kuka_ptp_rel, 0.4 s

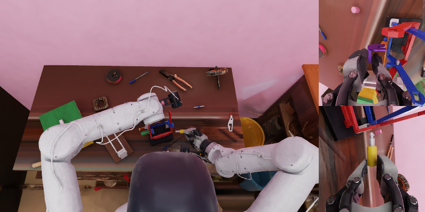R joints 46 -60 -85 -125 -40 44 -9, 433 -135 115, 68 59 -43, 58 -7 81, 16. L joints -20 -73 11 -85 7 -1 -68, 509 10 179, 37 -10 -92, -88 -35 -32, 6. Camera 78 14 1111, 45 -2 -90, -1 -100 1

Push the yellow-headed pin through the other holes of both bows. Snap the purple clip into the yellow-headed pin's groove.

R: PTP_REL {A1 -6.37, A2 1.77, A3 1.46, A4 5.75, A5 -12.05, A6 7.07, A7 3.16}
R: GRIP(0.0)
L: PTP_REL {A1 0.18, A2 -2.10, A3 0.93, A4 -0.33, A5 1.14, A6 0.61, A7 0.02}
L: GRIP(0.0)
